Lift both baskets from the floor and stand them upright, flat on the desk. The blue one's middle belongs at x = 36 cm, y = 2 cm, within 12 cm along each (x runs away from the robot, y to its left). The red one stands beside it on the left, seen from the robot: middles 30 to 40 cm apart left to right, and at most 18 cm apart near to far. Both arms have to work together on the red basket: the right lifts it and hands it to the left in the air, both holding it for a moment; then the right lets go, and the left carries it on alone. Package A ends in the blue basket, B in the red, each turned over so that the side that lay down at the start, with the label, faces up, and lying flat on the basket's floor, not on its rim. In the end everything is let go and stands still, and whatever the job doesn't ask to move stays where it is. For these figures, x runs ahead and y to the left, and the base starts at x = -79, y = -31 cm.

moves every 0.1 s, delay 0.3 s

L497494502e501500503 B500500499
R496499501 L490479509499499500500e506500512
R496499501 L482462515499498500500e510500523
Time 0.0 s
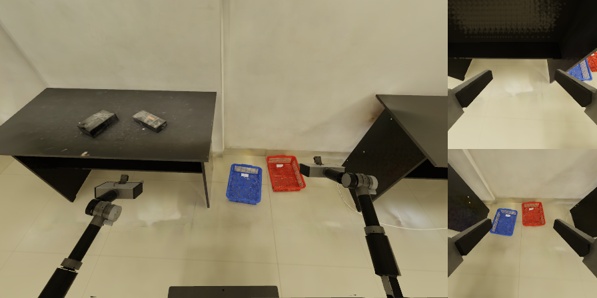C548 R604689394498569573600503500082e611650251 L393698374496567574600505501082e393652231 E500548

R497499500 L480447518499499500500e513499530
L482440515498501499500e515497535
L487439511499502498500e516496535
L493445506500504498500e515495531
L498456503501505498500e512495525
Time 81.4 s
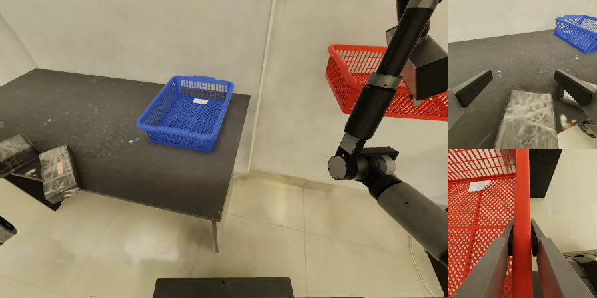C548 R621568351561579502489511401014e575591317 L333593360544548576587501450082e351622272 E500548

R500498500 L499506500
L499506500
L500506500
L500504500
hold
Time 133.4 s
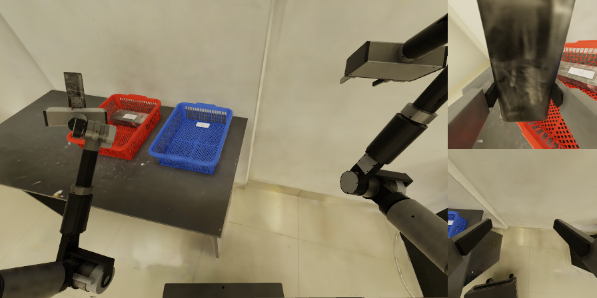C548 R599569381512575566598500482081e584600315 L371606403448538576585527545045e402637280 E500548

L558495523507504478490e502489517
L559494520507503478490e502488517
L559495517506502478490e502488517
L559496515504502478490e502487517
L559496512502502478490e503486517
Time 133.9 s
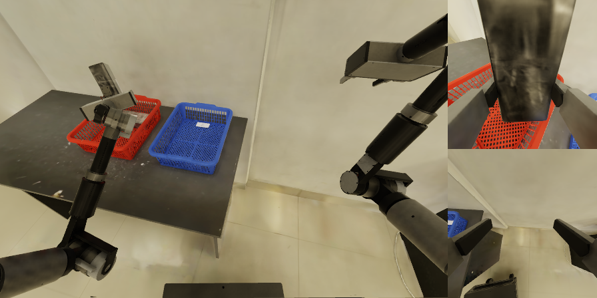C548 R599569381512575566598500482081e584600315 L403604416470543585589481541045e403631289 E500548

L557497509501501479490e503486517
L554498506500501480490e502487515
L553499503499500480490e502487515
L550499501498499481490e503486514
L547500499497499483490e503487513
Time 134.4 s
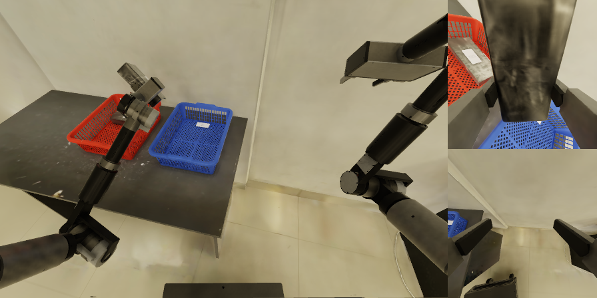C548 R599569381512575566598500482081e584600315 L434604422491548587573443539045e405625298 E500548

L544502498497499483490e502487513
L541502497496498484490e501487512
L537503495495498486490e502487512
L534503495496498487490e502488510
L530504495496497488490e502489509
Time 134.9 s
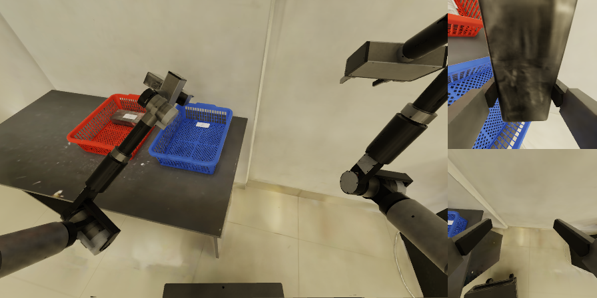C548 R599569381512575566598500482081e584600315 L459606421506554584547424546045e406618305 E500548

L527504494495497490490e503489509
L523503494495497491490e503490508
L520503495496497492490e502491506
L517503495497498493490e501493505
L513502496497498495490e500494504
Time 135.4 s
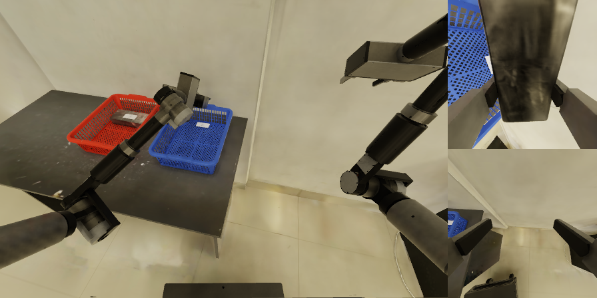C548 R599569381512575566598500482081e584600315 L475609418514559579525420555045e407612310 E500548

L510502497498498496490e501494504
L507501498499499497490e500496502
L503501499e501497502
Le501498501
hold
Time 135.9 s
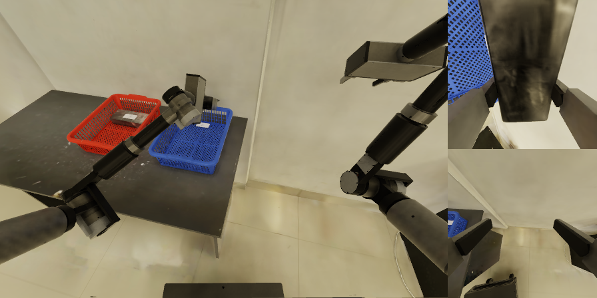C548 R599569381512575566598500482081e584600315 L482610415518562577515421560045e407610312 E500548

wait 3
L501506500
L501511500
L500513499
L499514500
L500514500
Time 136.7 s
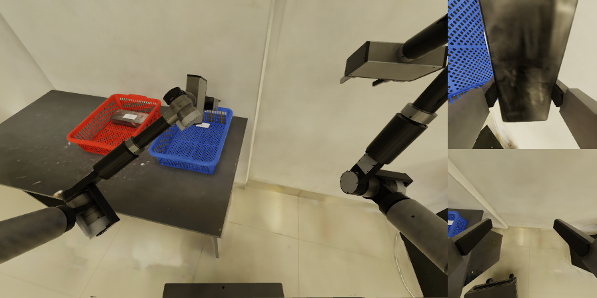C548 R599569381512575566598500482081e584600315 L483612416518561577515421560045e407610311 E500548

L500514499e495502499
L500509499e495499501
L499509500
L500512500
L500514500
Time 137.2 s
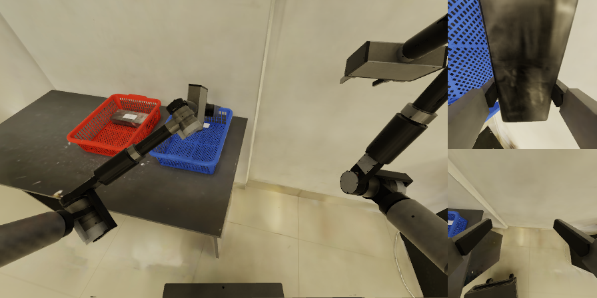C548 R599569381512575566598500482081e584600315 L482620415517562577515421560045e405613309 E500548

L500514500
L500514499
L500514499
L500509500
L500509500
